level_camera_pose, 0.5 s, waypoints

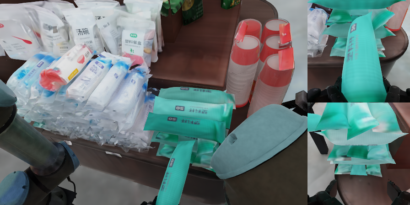R 290 688 404, -64 74 23, 35 1 94, 88. L -82 739 182, 26 68 69, 94 0 -35, 67. Camera 965, -13 77 63, 99 17 0
R573672351436574523535501594088 L480685296526568569594500465067

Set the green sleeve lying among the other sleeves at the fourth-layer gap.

L492685327524572565594500465028
